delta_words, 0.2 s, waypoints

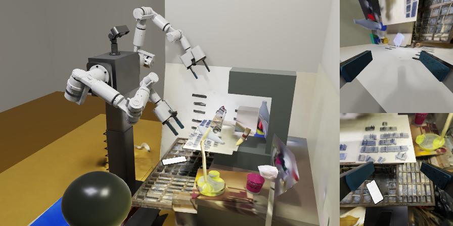R 51 669 1555, 61 76 -22, -34 0 -94, 94. L 226 454 2041, 52 83 -22, -77 56 30, 94. Camera 742, 0 34 94, 100 0 0

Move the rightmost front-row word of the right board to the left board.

R right 56 down 29 near 29 tipnear 1 ccw 9 tipright 5 close 40
